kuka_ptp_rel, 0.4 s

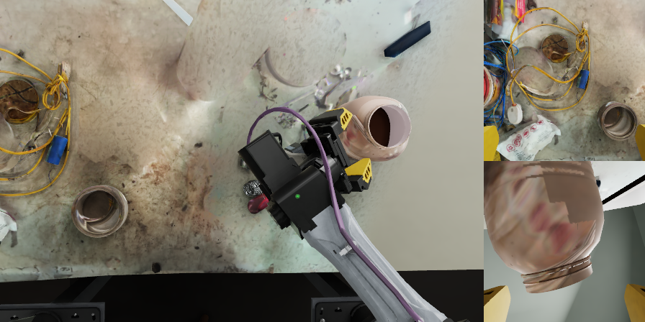R joints 36 104 75 -62 62 -73, 349 -236 162, 52 -71 -47, 85 45 25, 77. L joints 12 78 98 -82 7 11, 282 347 308, 48 -2 -88, -3 -100 1, 93. Camera 299 6 860, 2 -8 -100, 0 -100 8

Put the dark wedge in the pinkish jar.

R: PTP_REL {A1 -0.96, A2 3.41, A3 5.43, A4 -1.71, A5 -19.25, A6 25.98}
R: GRIP(56.7)
